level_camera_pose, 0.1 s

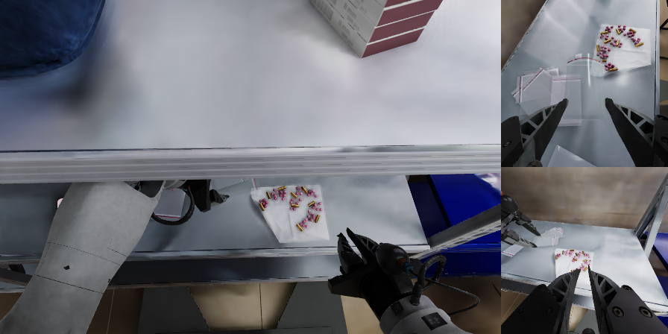R 188 524 139, -18 58 79, 98 2 21, 19. L -50 618 281, 45 87 21, 31 7 -95, 67. Camera 668, 2 88 47, 100 -3 0
R547631285482558579598502521019 L488655320545587521531507405067

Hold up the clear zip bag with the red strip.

L485658317555582514526499403053
